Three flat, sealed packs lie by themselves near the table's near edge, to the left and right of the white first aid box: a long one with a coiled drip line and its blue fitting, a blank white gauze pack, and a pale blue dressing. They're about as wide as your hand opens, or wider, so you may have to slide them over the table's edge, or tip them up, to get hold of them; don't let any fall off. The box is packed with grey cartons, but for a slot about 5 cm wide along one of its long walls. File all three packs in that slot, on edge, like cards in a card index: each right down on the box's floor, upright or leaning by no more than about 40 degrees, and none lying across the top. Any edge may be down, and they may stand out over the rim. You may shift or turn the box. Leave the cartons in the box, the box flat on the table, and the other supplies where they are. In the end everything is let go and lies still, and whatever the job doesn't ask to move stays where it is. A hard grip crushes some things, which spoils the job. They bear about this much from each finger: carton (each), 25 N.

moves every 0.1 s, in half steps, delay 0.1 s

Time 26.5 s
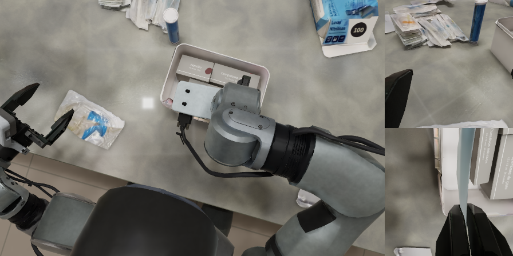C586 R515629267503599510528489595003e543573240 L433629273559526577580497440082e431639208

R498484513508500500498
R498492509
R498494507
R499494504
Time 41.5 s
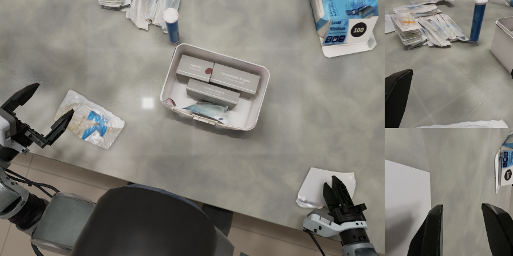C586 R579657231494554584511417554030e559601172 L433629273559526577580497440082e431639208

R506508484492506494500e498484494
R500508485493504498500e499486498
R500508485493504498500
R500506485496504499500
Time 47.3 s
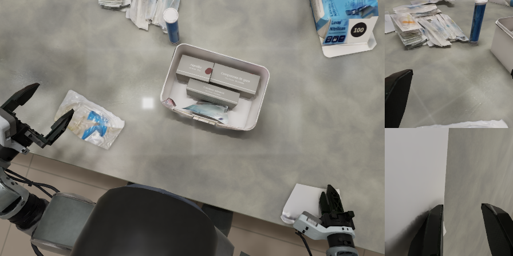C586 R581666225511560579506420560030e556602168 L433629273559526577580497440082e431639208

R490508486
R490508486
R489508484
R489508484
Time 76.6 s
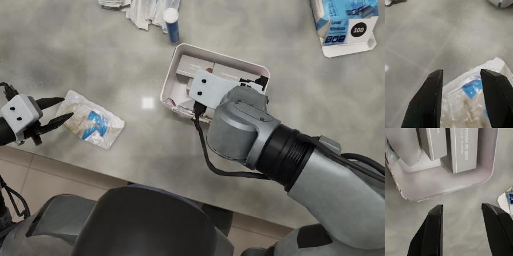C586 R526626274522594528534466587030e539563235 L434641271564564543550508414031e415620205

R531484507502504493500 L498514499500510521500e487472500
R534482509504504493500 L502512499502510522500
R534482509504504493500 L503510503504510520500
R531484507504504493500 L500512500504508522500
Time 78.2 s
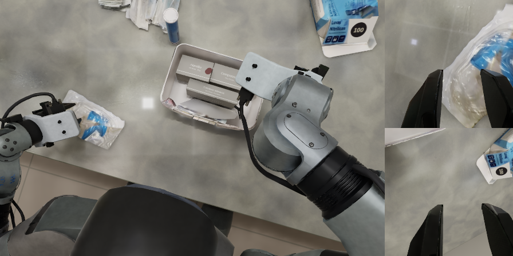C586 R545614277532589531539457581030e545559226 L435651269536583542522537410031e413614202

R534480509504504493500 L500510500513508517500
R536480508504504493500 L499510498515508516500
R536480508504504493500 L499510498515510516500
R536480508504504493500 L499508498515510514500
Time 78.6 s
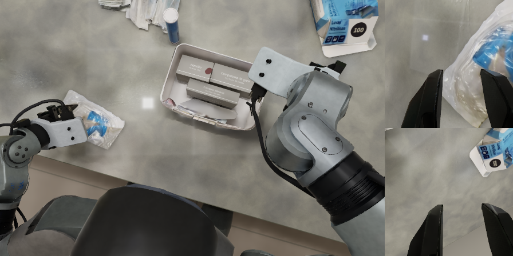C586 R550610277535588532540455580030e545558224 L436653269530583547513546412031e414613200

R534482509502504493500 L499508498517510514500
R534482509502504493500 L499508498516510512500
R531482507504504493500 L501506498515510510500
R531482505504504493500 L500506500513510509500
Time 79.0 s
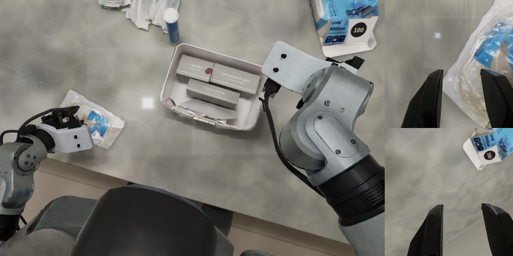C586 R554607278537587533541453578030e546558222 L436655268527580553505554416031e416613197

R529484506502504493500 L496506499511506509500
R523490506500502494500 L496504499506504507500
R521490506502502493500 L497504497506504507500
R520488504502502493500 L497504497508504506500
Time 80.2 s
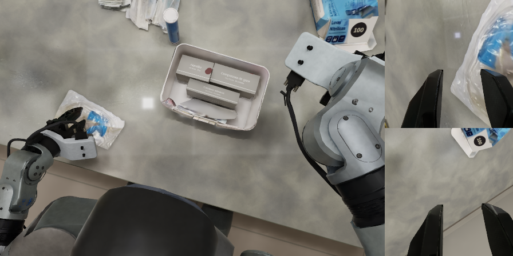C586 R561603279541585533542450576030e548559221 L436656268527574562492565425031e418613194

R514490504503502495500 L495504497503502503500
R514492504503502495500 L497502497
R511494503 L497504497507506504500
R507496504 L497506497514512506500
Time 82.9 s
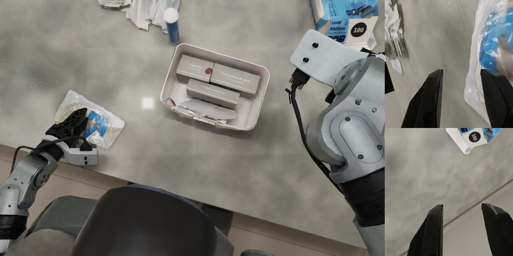C586 R563602280543583534541448575030e549560221 L437661269534561571474579444031e419616194

L501530502
L502530499
L500520494
L498516488
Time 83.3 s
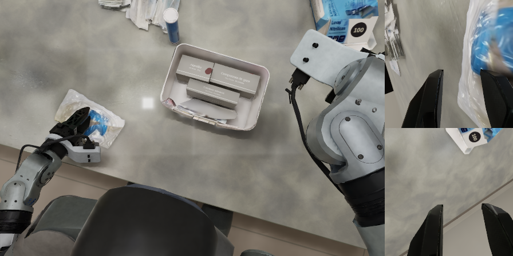C586 R563602280543583534541448575030e549560221 L437665270534560573475580446030e419618195

L496512474
L495512464494502502500
L494512458495502504500
L494512458495502504500
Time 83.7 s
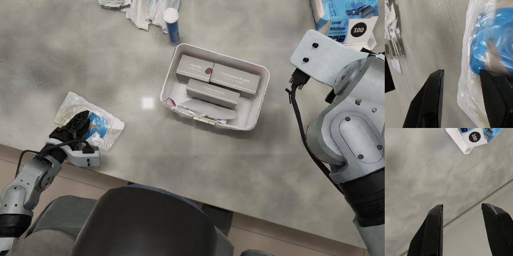C586 R563602280543583534541448575030e549560221 L436665267534558574476581447029e420617194

L494512458495502504500
L497510468493502504500
L496510466492502502500
L495510464494502502500
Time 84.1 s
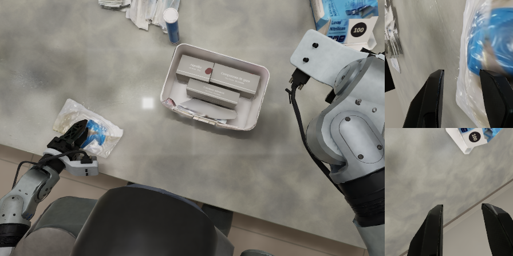C586 R563602280543583534541448575030e549560221 L435665262534559573475581447029e421614190

L496510457494502502500
L494510458
L494510458
L495510468
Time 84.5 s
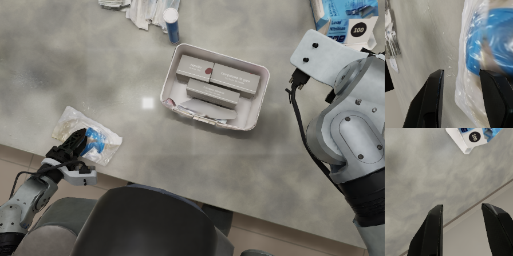C586 R563602280543583534541448575030e549560221 L435665257535559573475581447029e423612188

L495510468
L494510464
L494510458494500502500
L493510456494500502500
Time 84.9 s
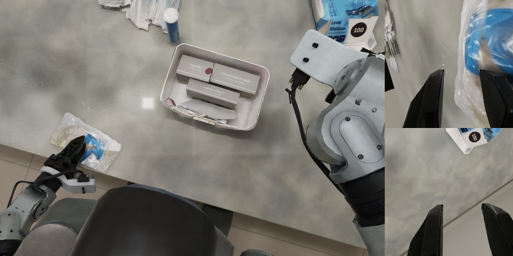C586 R563602280543583534541448575030e549560221 L434665252535558573475581447029e424609186

L493510456494500502500
L494510466494500502500
L496510474494500502500
L498510478494500502500
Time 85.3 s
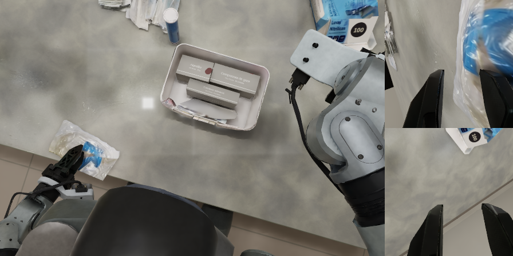C586 R563602280543583534541448575030e549560221 L433665247534558574475581447029e425607184

L498498480494500502500
L499486484494500502500
L497474484
L499462490501500498500
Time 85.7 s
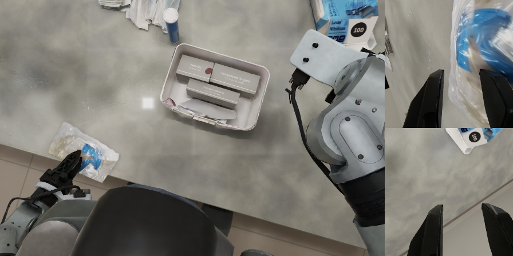C586 R563602280543583534541448575030e549560221 L432665244533562571473579444029e426604182

L497470482507500496511
L495482476508500493511
L492496473507502496506
L488502468505500496500
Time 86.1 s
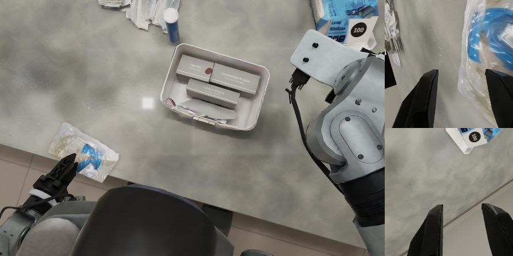C586 R563602280543583534541448575030e549560221 L431660241535558574475582448039e427601181

L488502466505500496500
L490502465503500497500
L492504465503500497500
L489502464505500496500
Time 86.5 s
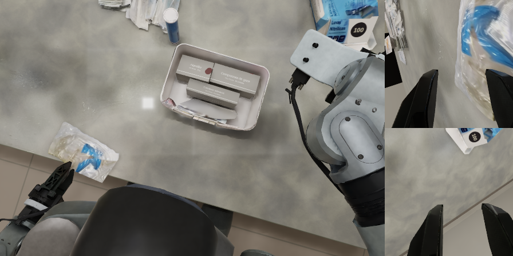C586 R563602280543583534541448575030e549560221 L429659237536553577477585452039e428600181

L489504464505500496500
L490508465505500496500
L492512465507500494500
L492512467505500494500
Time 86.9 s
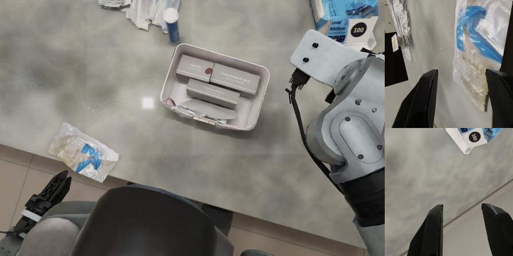C586 R563602280543583534541448575030e549560221 L428659232538548579479588457039e428601181

L493520471505500496500
L494526479505500496500
L496530480505500496500
L497530484
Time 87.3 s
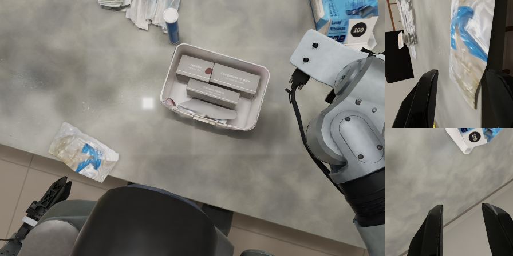C586 R563602280543583534541448575030e549560221 L426662229539541582482591463039e428605181

L498528488502500499500
L502528491
L502526491502502499500
L503520497
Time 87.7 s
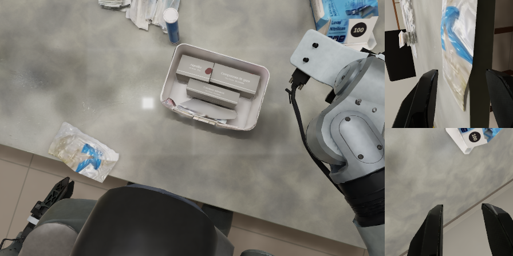C586 R563602280543583534541448575030e549560221 L426666229539538584483592466039e427610183

L504516499
L505512503498500499500
L507514502
L507512502
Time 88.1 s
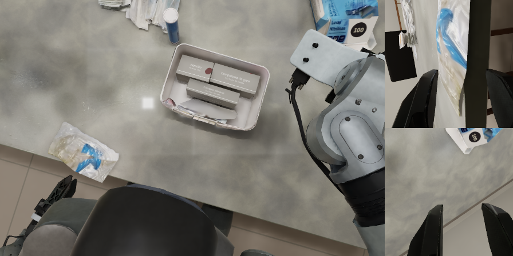C586 R563602280543583534541448575030e549560221 L427668230540537584484593467039e427612184

L505512503
L504508501
L505506503
L505504503
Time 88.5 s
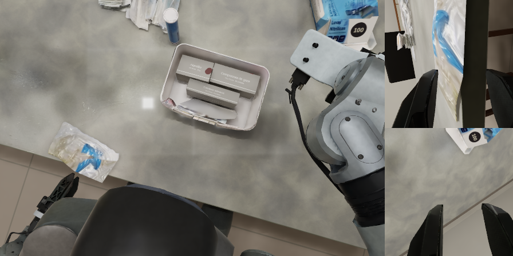C586 R563602280543583534541448575030e549560221 L427670231540538584484593466039e427613184

L506502507
L507502508
L507502508
L507502508
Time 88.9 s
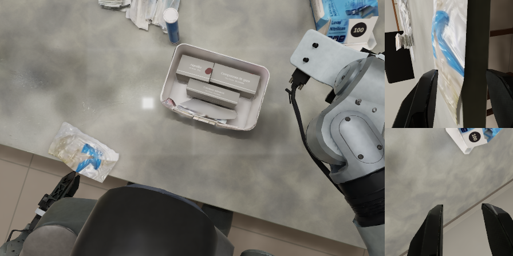C586 R563602280543583534541448575030e549560221 L428670232540538583483592466039e427613184

L507502508
L507502508
L506500505
L504500501
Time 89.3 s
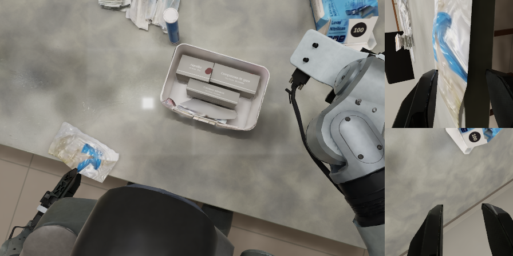C586 R563602280543583534541448575030e549560221 L429670234540538583483592466039e427614184

hold
hold
hold
L509502502500500500479
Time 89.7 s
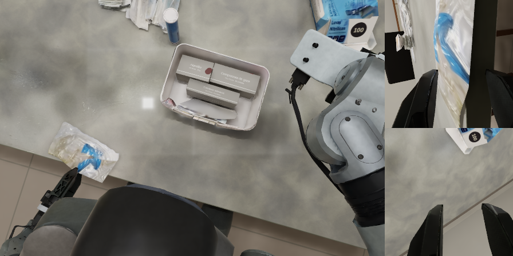C586 R563602280543583534541448575030e549560221 L429670234540538584484593466039e428614184

L516504506500500500479
L514502504500500500470
L509500502500500500480
L504498499500500500492
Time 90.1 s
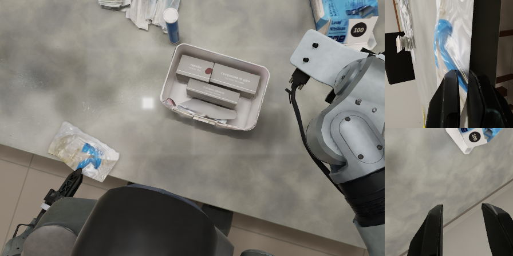C586 R563602280543583534541448575030e549560221 L431670235540537584484593466008e428614184

L501498498500500500494
L501494498498500499494
L501490496498500499494
L498488488
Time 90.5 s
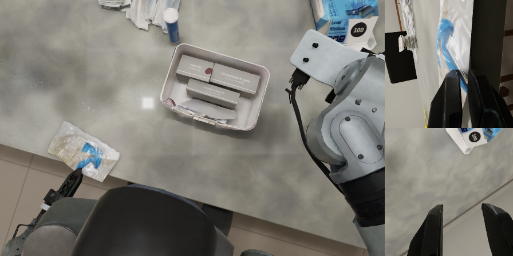C586 R563602280543583534541448575030e549560221 L431669235539537584484593467006e429613183

L496488480
L496492478
L496498480
L497504482
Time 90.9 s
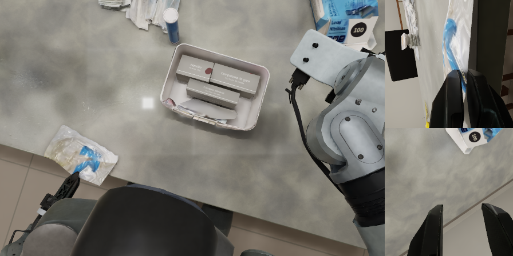C586 R563602280543583534541448575030e549560221 L431666233539536585486593467005e429611182

L497510484
L498512488
L499516490494502502514
L500520492494504502510
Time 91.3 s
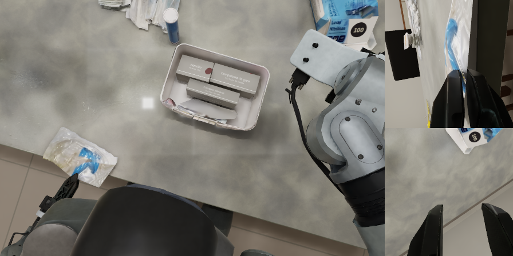C586 R563602280543583534541448575030e549560221 L430667232539535585486594468006e429611182

L500514494497502503507
L501512496499502502516
L501512496498502501516
L501510496498502501509
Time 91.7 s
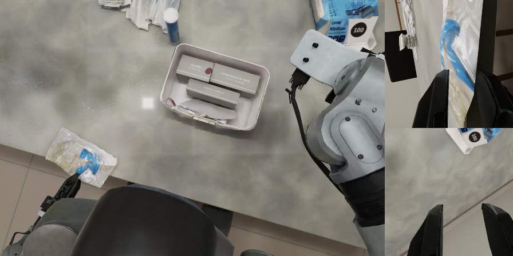C586 R563602280543583534541448575030e549560221 L430669232539536584485593467024e429612183

L502508499498502501505
L503506503498502501505
L504506505
L503504503
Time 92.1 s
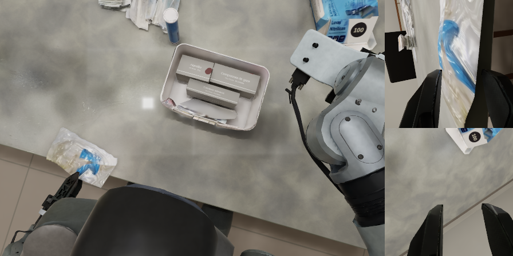C586 R563602280543583534541448575030e549560221 L430670232540537584484593467033e428613183

L504502507
L505500511
L506500513
L503500512
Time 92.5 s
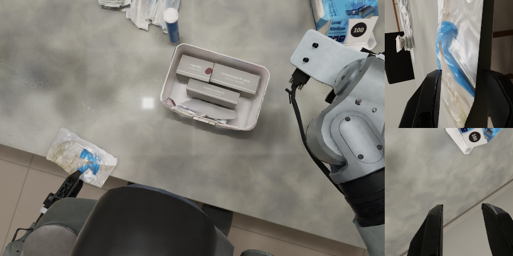C586 R563602280543583534541448575030e549560221 L431670233540538584484593466033e428613183

L502500508
hold
hold
hold
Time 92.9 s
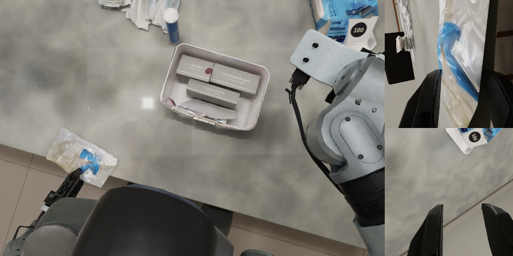C586 R563602280543583534541448575030e549560221 L431670234540538584484593466033e428613183

hold
L501500502500500500485
L501500502500500500485
L501500502500500500473
L501498502500500500480
